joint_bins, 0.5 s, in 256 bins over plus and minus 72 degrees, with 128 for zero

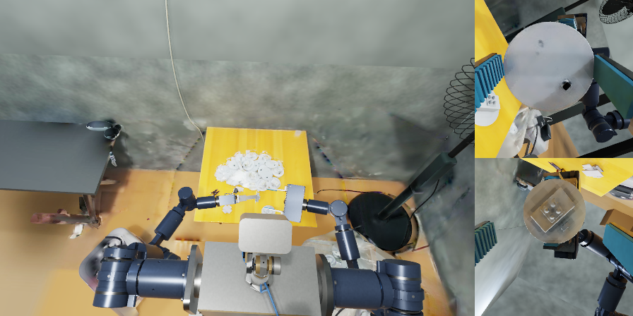R joints 114 -101 80 79 66 -69 -94, 422 -64 134, 22 96 -19, -90 13 -42, 82. L joints -102 -97 113 -70 -96 57 34, 434 0 118, 15 -99 5, -42 -2 91, 67. Camera -151 49 1312, 56 3 -83, 5 -100 0

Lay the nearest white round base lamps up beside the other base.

129 126 127 126 127 130 127 227 128 127 127 129 127 129 129 169
